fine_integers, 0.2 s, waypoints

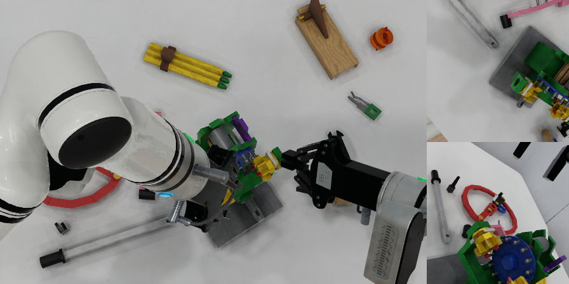R 352 -55 139, 50 72 -48, 78 -13 62, 4. L 296 36 227, -5 -32 -94, 89 -44 11, 28. Camera 165 64 935, 27 -3 -96, -11 -99 0
35175,-5523,13873,-16937,-20116,-15442,393,29597,3601,22653,24539,14874,-3098,2760

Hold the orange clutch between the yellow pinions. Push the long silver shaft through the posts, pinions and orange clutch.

37374,-8718,12328,-19463,-16495,-15995,368,29055,9396,19253,23857,17215,-2381,2788
